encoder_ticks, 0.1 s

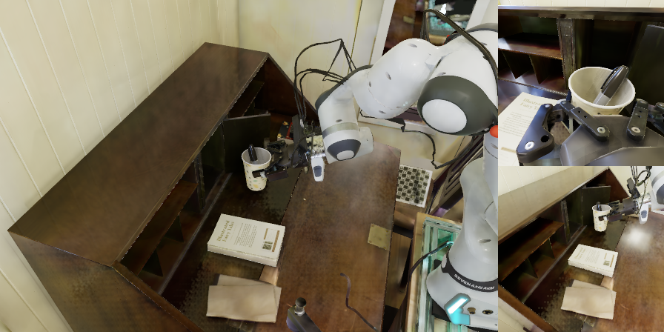R joints 29 21 -51 -139 132 117 33, 613 -110 129, 89 31 -33, 33 -94 1, 82. Camera 315 693 901, 27 -69 -67, -93 -37 0
2383,2289,1466,469,3554,3384,2420,82

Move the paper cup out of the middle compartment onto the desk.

2350,2254,1428,426,3463,3321,2408,83
